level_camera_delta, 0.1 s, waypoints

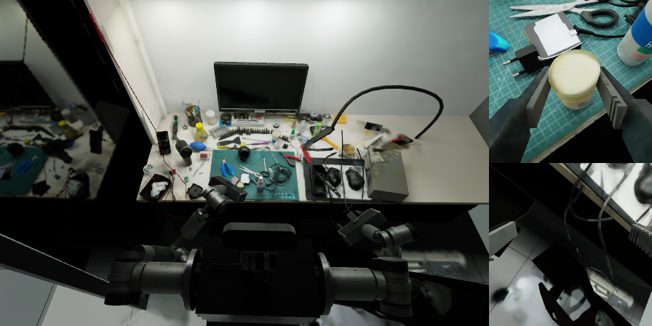R 432 1069 446, 1 82 57, 82 -34 47, 92. L -36 1128 642, 38 77 52, 82 -1 -58, 35. Camera 1200, -1 82 57, 100 1 0

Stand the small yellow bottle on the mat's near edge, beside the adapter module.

R500500500500500500500 L503505504500500500465
